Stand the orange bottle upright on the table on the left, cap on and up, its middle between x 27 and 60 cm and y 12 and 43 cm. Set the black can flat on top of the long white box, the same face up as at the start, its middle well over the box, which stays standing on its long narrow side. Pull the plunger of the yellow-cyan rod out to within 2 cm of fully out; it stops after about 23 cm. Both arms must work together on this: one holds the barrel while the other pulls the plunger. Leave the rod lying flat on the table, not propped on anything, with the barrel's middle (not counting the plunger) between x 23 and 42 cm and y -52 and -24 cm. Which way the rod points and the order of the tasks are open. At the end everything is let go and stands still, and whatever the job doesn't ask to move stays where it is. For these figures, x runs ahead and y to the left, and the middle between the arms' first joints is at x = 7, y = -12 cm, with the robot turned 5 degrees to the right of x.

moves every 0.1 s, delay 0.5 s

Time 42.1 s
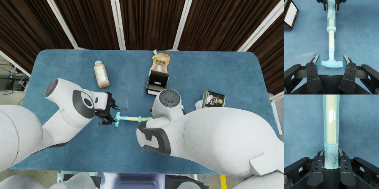C568 R520708297496600500490500400026e543553235 L470691302549587495490500400048e428549230

R502499497 L500497498
R502500496 L500497498
R501500497 L500497498
R501500498 L500497498
L500497498
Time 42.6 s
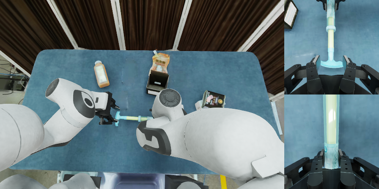C568 R520707298496600501491500400026e543553235 L471691302549587495490500400048e428549230

L500497498
L500497499
L500498499
L500498498
L499499498
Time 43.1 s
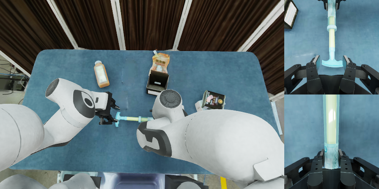C568 R521707297496600501491500400026e544553234 L471691302549587495490500400048e428549230

L499500498
L499501498
L499501499
L504511499
L508520499
L515534498
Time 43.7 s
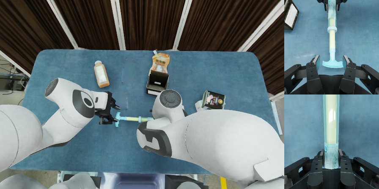C568 R521707297496600500491500400026e544553234 L471690302550587495490500400048e428549230

L519547498
L515545500499502505500
L513544503498502506500
L513539508499502505500
L512534510500501504500
